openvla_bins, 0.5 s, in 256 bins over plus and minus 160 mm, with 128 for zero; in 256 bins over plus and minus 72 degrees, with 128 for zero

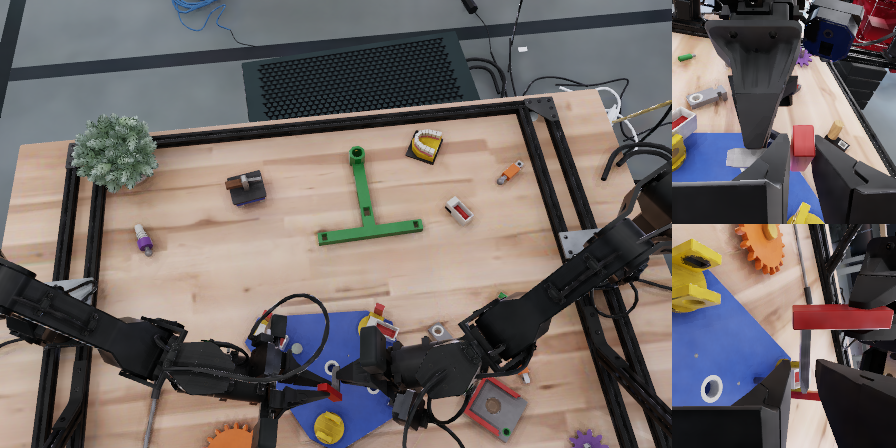R 15 219 740, -89 24 38, -45 -56 -70, 14. L -20 230 708, 94 22 25, -2 79 -61, 10. Camera 884, -2 -41 -91

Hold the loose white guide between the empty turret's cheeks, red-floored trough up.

170 77 140 106 148 146 127 85 95 119 138 122 135 0
